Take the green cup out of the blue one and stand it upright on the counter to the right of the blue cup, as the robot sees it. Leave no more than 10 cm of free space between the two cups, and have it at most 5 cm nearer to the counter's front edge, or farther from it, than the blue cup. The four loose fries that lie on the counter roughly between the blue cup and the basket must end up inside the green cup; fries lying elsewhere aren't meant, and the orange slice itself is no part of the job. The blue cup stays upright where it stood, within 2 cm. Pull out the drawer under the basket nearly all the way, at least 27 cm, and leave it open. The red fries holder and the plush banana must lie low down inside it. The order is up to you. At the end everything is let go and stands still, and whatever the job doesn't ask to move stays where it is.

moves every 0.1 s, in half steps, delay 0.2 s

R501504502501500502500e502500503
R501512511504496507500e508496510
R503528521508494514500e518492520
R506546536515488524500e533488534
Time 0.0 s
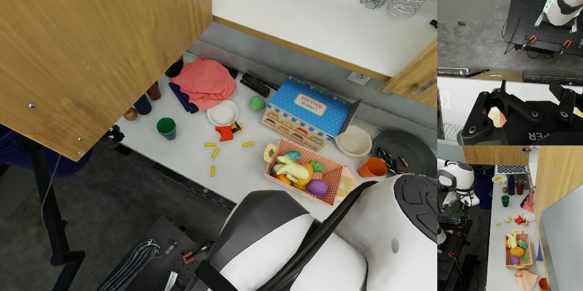C567 R546626233504597477411514543088e456553165

R513564548520486532500e548486549
R522578556528484537500e560484563
R535588563531484540500e574484576
R549594567538486540500e585488583
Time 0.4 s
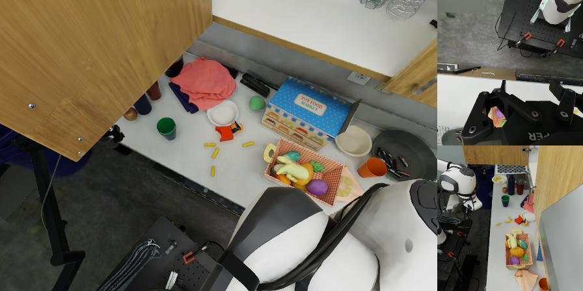C567 R546633238495598483408502539088e460552169

R563598568544488537500e598492590
R579602564548492533500e609500593
R596608557550496527500e616508593
R611614544549500518500e622518592
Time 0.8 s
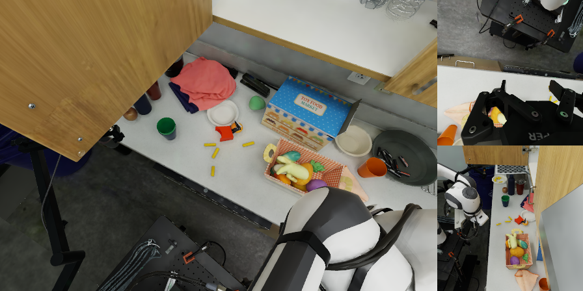C567 R550648247476597501407477529088e470551178

R625622527547506510500e626528588
R636628507545510503500e628538582
R643634485541514496500e627548576
R647638460534518488500e625556568
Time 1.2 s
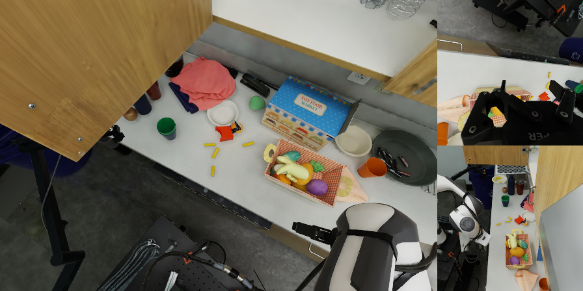C567 R564666252467591526410461522088e486553190

R644640438526520481500e618562560
R636640420520520478500e611566551
R626634405511518475500e603570541
R612626397507518476500e595570534
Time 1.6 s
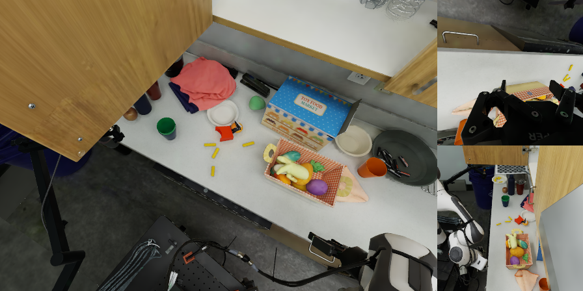C567 R581684247474586543411461523088e502559199

R598614393501516477500e584566527
R582600397499514478500e571560520
R567582410496512480500e557552516
R554560429496508484500e543542511
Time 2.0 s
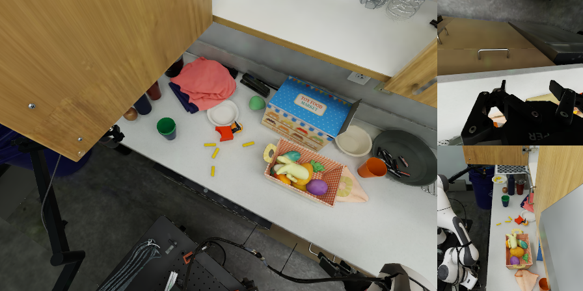C567 R598707228490587548409472532088e516569205

R540538453498506488500e527528508
R531516478500504491500e516516505
R524502494501502493500
R519494501502502495500
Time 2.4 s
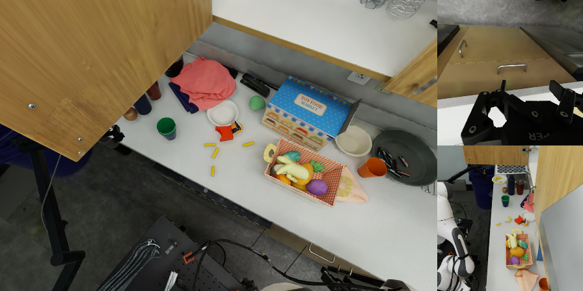C567 R603717217497589546409479536088e523575206

R517492502503500494500
R514494501503500494500
R514494501
R511496499
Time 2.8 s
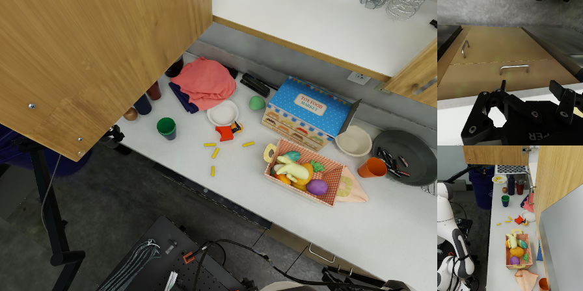C567 R604718217498589545409480537088e524576207

R506498499
R503498498
hold
hold
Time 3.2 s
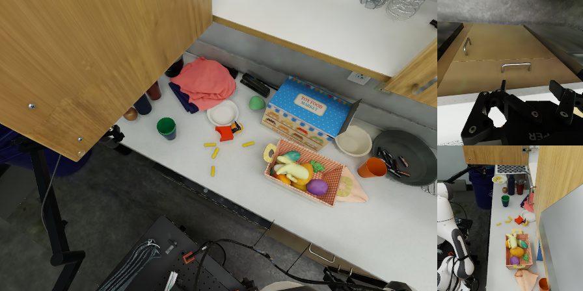C567 R606717217500589546409481537088e524576207

hold
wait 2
R501518513501500502483
R503538526501500502483
R503556537499500503466
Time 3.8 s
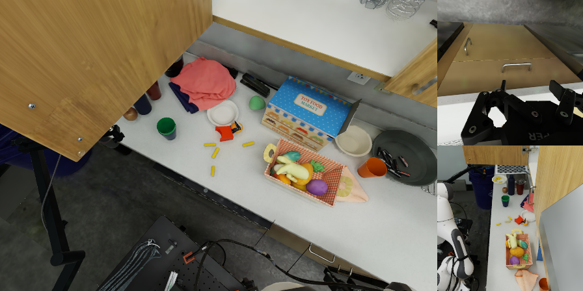C567 R606717217501589546409482537088e524576207

R505570545498500501481
R507576546497500502466
R507576546498500501481
R508572544498498501466
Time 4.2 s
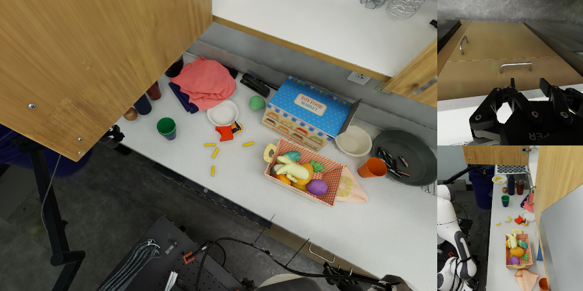C567 R606723221501588547409481537055e526579209

R510570543497498499481
R508570539497500499472
R507570537497500499486
R504572532498500501481
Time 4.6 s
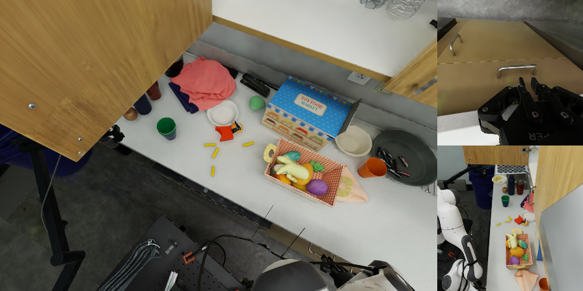C567 R606733228500588547409481537020e530586213

R502572529500500500492
R503554519500500500493
R504534511
R494518481
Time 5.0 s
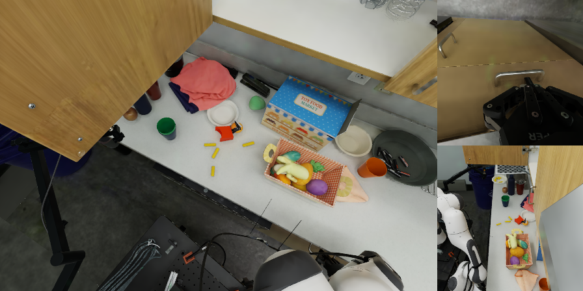C567 R606742232500589547409480537001e533593215

R481506453499500498500
R464504426495504498500
R448504403488508500500
R434504390484510500500
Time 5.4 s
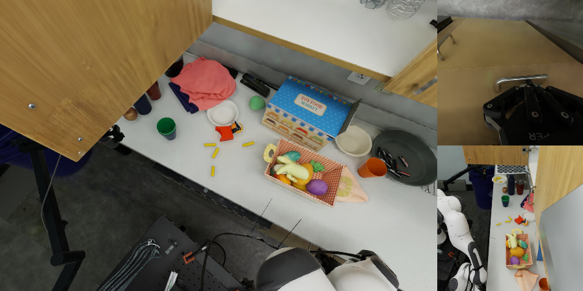C567 R607745232501588547409481537000e535596216

R427502381481512499500
R422500381479512500500
R422500383479512500500
R432498410485510502500
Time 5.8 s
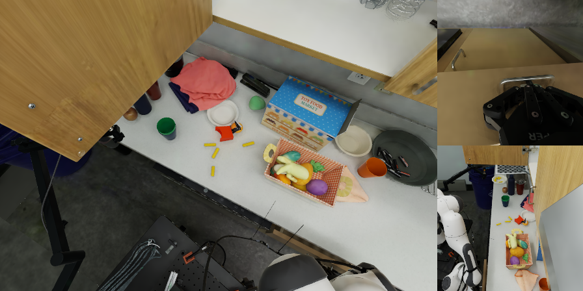C567 R603746221504590543410485541000e535594214

R433496412485510502500
R433494412485510502500
R430492406484510500500
R436492419487508501500
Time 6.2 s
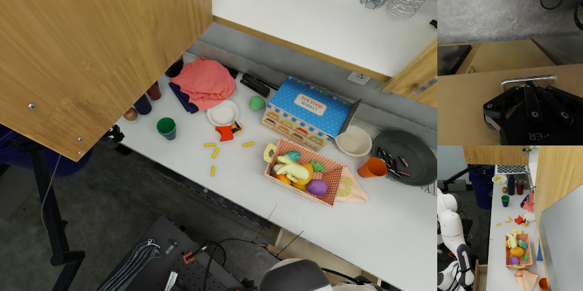C567 R596747206508593535413489548000e534590212

R433492416485508502500
R431492413485510502500
R427492406484510500500
R435492420487508501500
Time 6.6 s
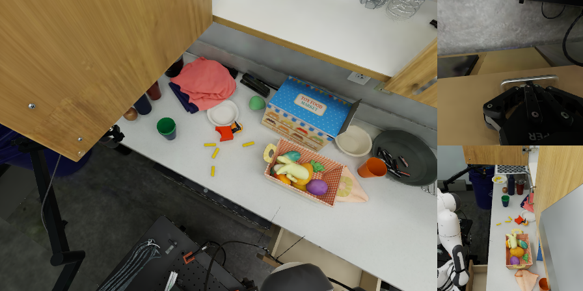C567 R592748197510595529415493552000e533589211

R432492414487508501500
R431490413487510501500
R427490406484512500500
R436488421487510501500
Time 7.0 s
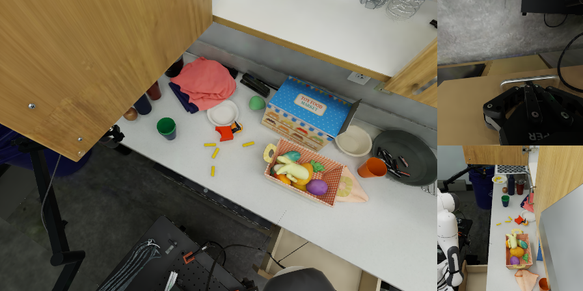C567 R586748186513597522417498556000e533588210

R432488419488510502500
R433488416487510501500
R444488437489506501500
R455488456492504502500
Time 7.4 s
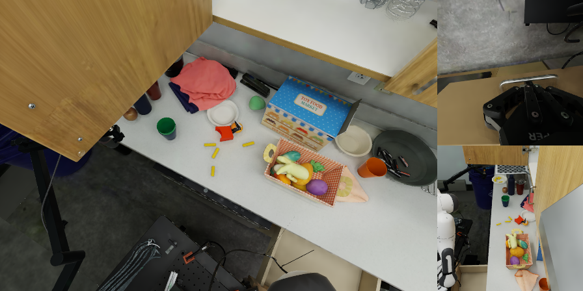C567 R580749175515598515420503560000e533588208

R466488476
R474488490
R473454492
R467422491
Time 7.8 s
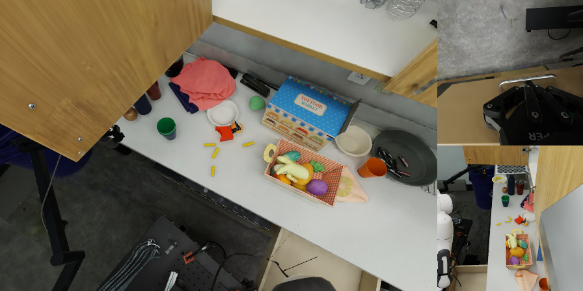C567 R576749168515598510422505562000e534588207

R444384499497498499500
R425354510496496497500
R431378516
R424374536501496497500
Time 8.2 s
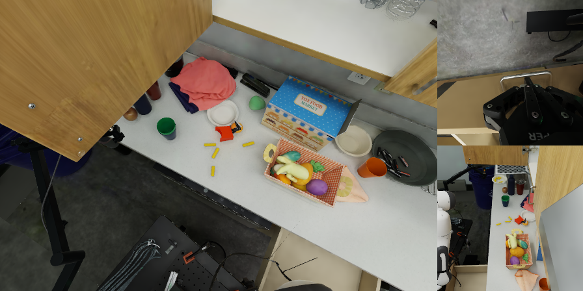C567 R574742165516598508422508562000e529581205

R421372546500494496500
R442378578503504498514
R465382613511512499508
R490402631517518497517
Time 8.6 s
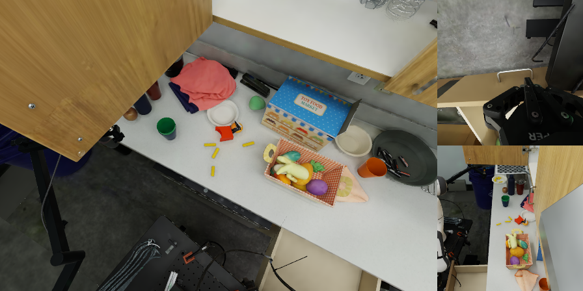C567 R565725166517599504421511560001e514566200

R505420628517518497506
R509436614515518498509
R507456578511514499500
R509460573511516499509
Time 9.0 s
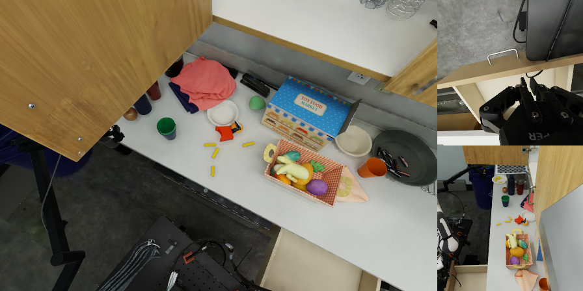C567 R564712182517598507426508567017e497556194

R512460576509516500509
R518454586512518500509
R511460574511514499500
R511458581511514499510
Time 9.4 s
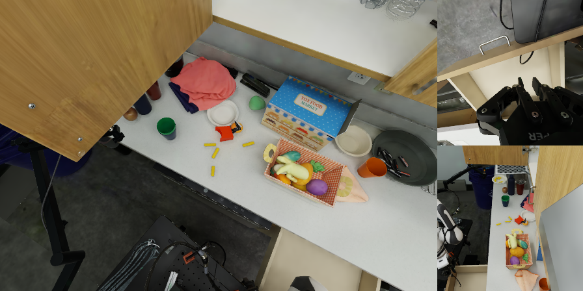C567 R566708191517598510431505572027e492554191

R511456585511516499510
R513452598512518500509
R509460578512514500500
R512458576512514500509
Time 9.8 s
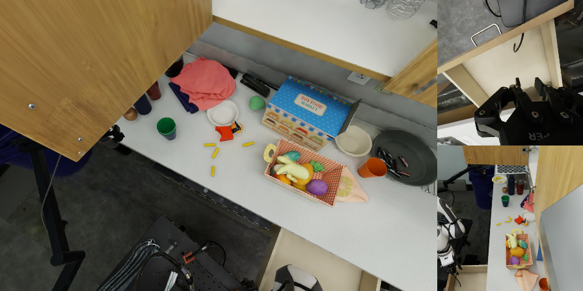C567 R570704201518598511437503578037e489553188

R518456577513516502509
R523450588513518502509
R520458573511514503500
R519458576511514503509
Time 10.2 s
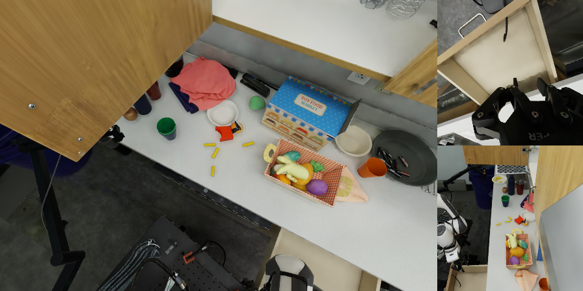C567 R572699214520597515445499583046e486552187

R519458579509514504509
R518454591509518504509
R514460575508514502500
R512460576508514502510
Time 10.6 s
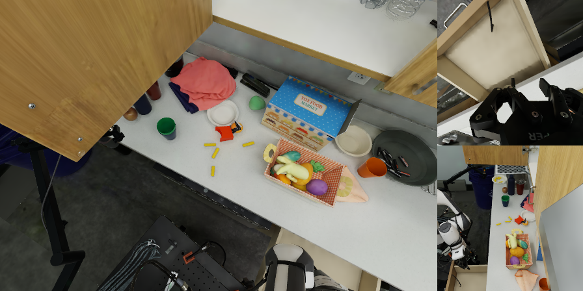C567 R575695223520596517451495587055e485552188

R510462577509516504510
R511458590509518504509
R510464575506514503500
R507466578505514504508
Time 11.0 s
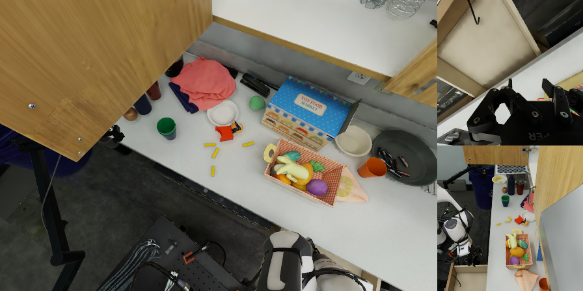C567 R577690234521596520458490590064e484552189

R506468581506516506508
R506466593506520506508
R506474577503516505500
R503478580500520509500
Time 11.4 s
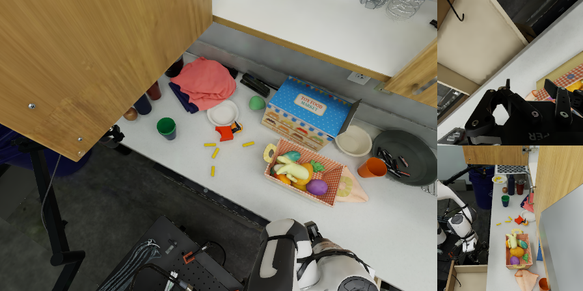C567 R578684246522595523467485593073e484552191

R504482585498524513500
R504480594497530515500
R504480605495532516507
R503480608493532516507
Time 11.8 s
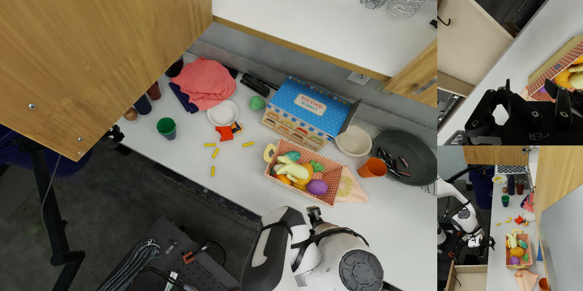C567 R578680256521595523478482596073e484552192

R503482608493532516506
R501484609493534516500
R498486608494534515500
R497486607492534514500
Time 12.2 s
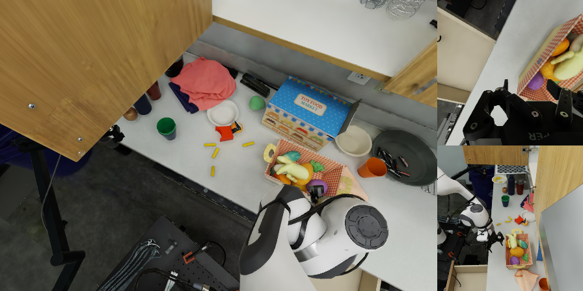C567 R577676271516597519495481598080e486553197

R496486605492532514507
R497488598491530512507
R498490588492528511506
R501494575493524508500
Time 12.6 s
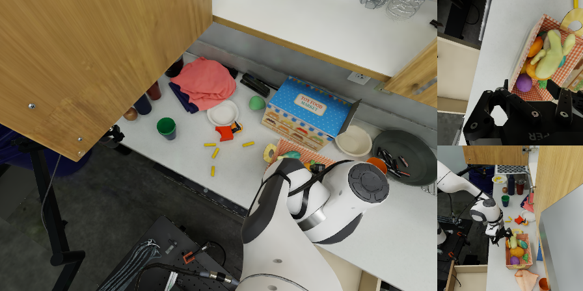C567 R575673285511598516513482598083e489555203

R502498554494518506500
R502498545493516504500
R499498539493514504500
R496496539493512504500
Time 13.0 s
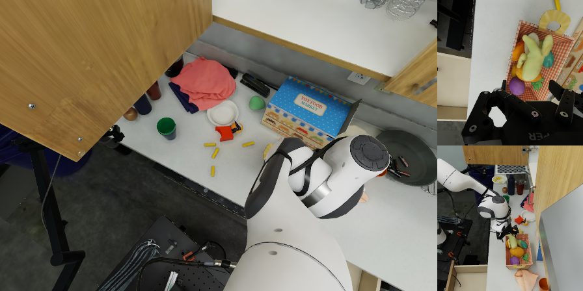C567 R575671294508599514524484596086e491557208

R496496539495510503500
R497496536495510503500
R498498533495510503500
R497498531495510503500
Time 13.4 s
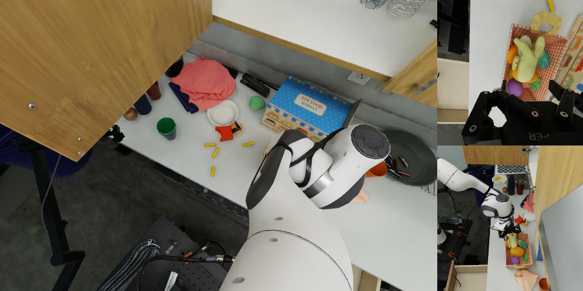C567 R574670298506599513528485595086e493558211

R497498531495510503500
R497500527497508502500
R496502521496506500500
R495502516496504500500
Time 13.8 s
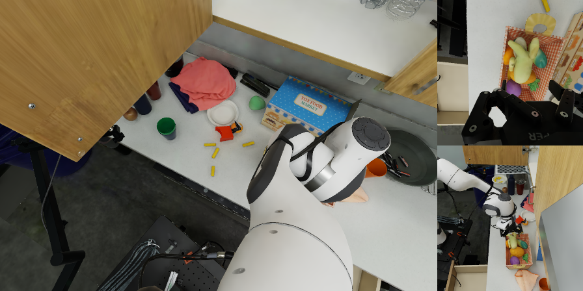C567 R574670300506599513532486594086e493559212

R496502514
R496502514
R496502514
R498502513
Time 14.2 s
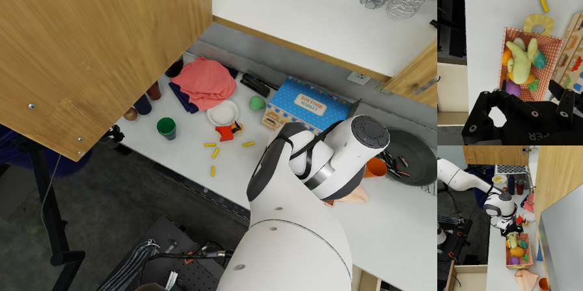C567 R574670301505599513532486594086e493560213

R502502508
R504502503
R505500497
R503500496
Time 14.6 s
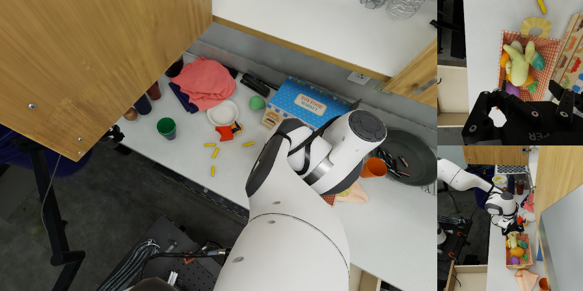C567 R573670303505599511534488593086e494560214

R500498496
R500498496
R500498496
R500498496
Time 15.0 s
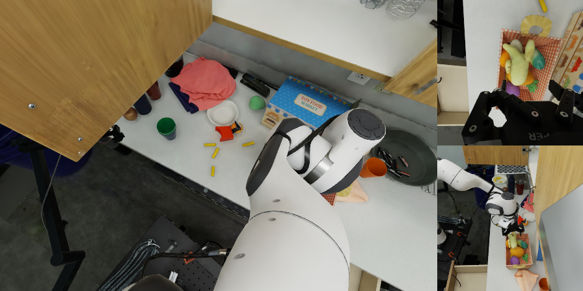C567 R574670303506599510534488593086e494561215

R500498496
R500498496
R500498496
R503512494491502505500
R509526491481504511500
R513550495481504511500
R519564505486502508500
R520574512491500505500
R515570510495500503500
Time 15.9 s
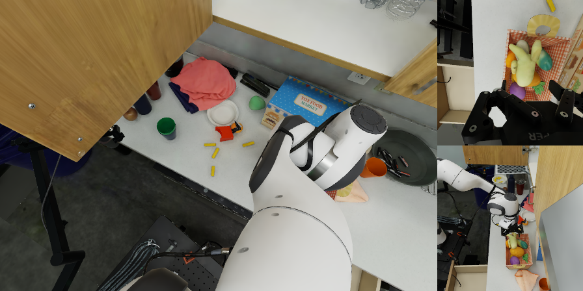C567 R573673301501600503535496594086e496562216

R512548509
R511534512
R511526512
R511524512
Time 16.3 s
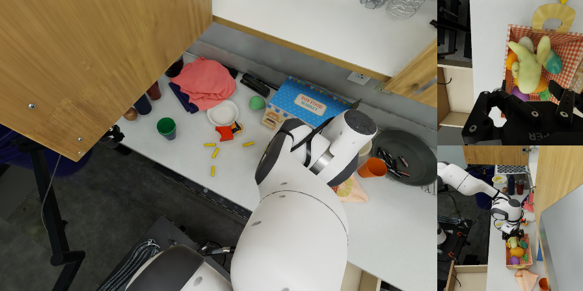C567 R574681300499600499535501594086e499566221

R509526511
R509528511
R509530511
R508530510
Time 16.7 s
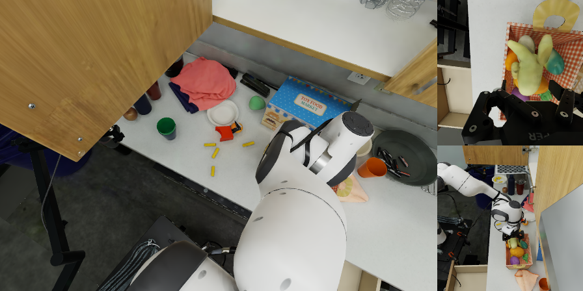C567 R574684301499600499535501594086e500567222

R506524510
R505518509
R505512509
R505508509
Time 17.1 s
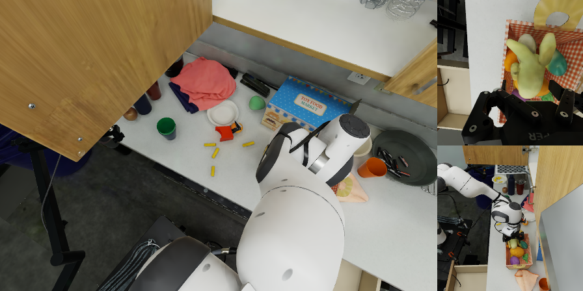C567 R575687301499600499535502594086e501568223

R505508509
R505508509
R502508508502500499460
R499508507502500499460
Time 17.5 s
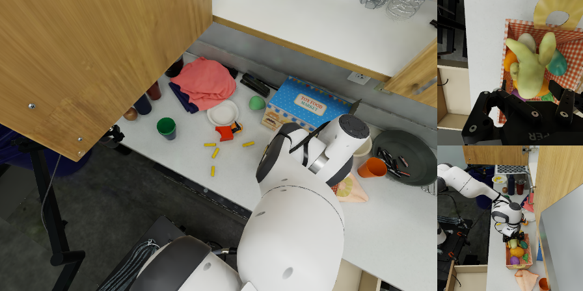C567 R575687301500600499535501594086e501568224

R498506505500500500460
R497502504501500502460
R497500504501500502472
R497498504501500502481
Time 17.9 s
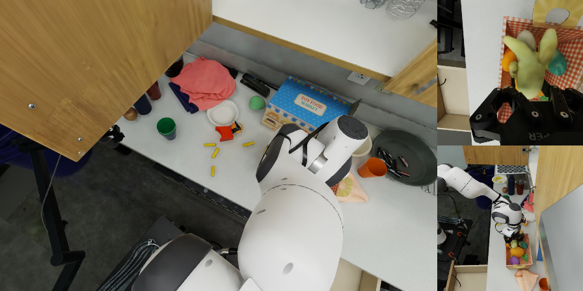C567 R576689301500600499535500594050e501569224

R499498503500500500488
R499498503500500500488
R501498502500500500488
hold
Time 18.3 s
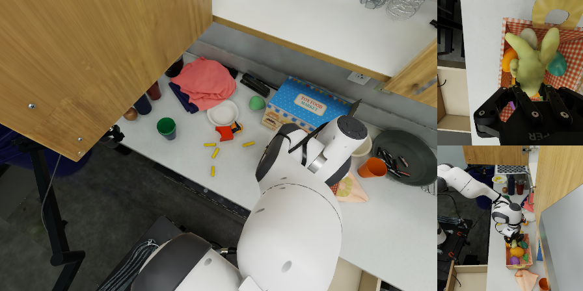C567 R575689302500600500536500593038e501569224

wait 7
R499468498
R499434498
R503404476
R505380451
R506412421
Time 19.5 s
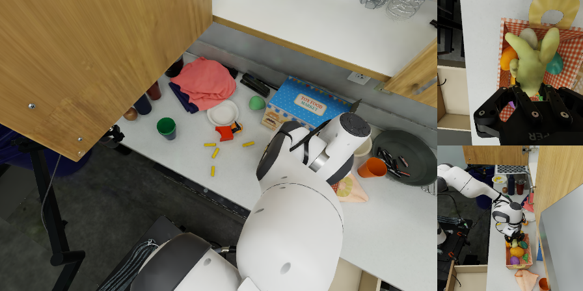C567 R576687302500600500536500593038e501569224

R507454402
R506496391
R497516412
R499526416
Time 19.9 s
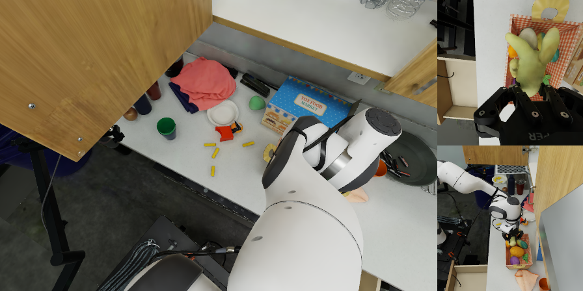C567 R580673295500600500536500593038e498564218

R500528418
R504528409
R499518425
R500516422
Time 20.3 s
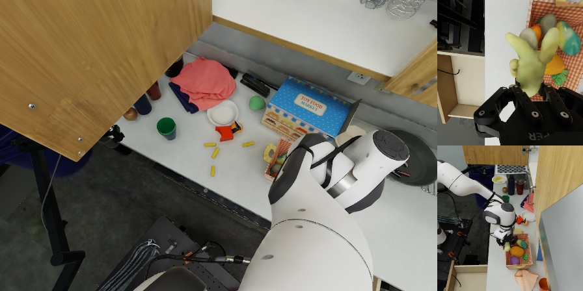C567 R582678283500600498536502593038e498562215

R499516420
R501522410
R496516427
R497518424
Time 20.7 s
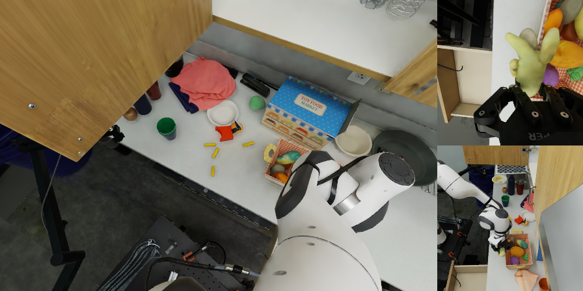C567 R585682273500600498536502593038e498561212

R496518422
R500524413
R496516431
R498518426
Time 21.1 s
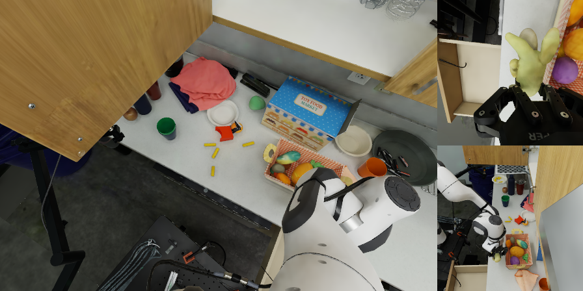C567 R587686263500600498536502593038e499561210

R498518426
R501522415
R496516431
R497518429
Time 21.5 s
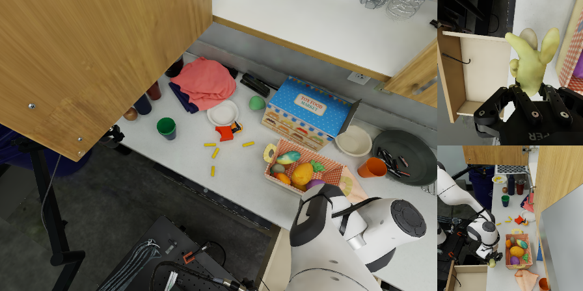C567 R590691251499600498536502593038e500560208

R499522428
R501526419
R498522435
R502528433
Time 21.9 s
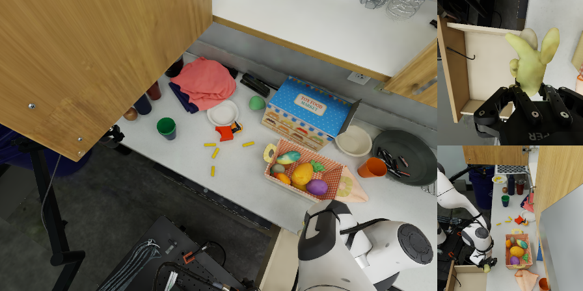C567 R592694241499600498536502593038e502560206

R503534432
R507544423
R504538438
R506544437
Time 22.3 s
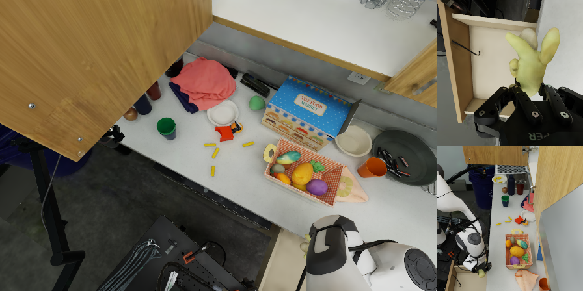C567 R594698231499600499536501593038e503561204

R508548436
R511556430
R506546444
R507554443
